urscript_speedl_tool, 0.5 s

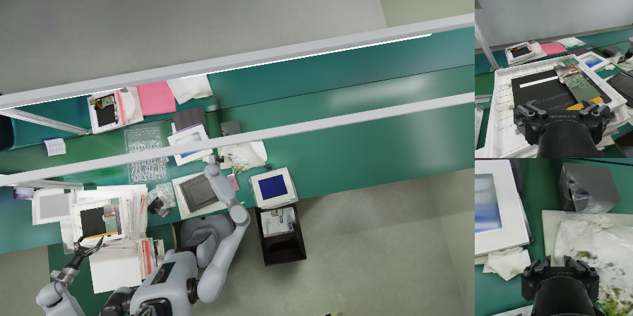R -142 1421 142, 13 89 43, 98 -18 6, 29. L -866 1101 -361, 17 60 79, 98 0 -21, 102. Camera 1454, -1 100 9, 100 1 0

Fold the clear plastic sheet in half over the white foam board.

speedl(in_tool([0.000, 0.001, 0.020, 0.00, -0.01, 0.01]), a=5) # right
rq_move(255) # right
speedl(in_tool([0.000, 0.000, 0.000, 0.00, 0.00, 0.00]), a=5) # left
rq_move(0) # left
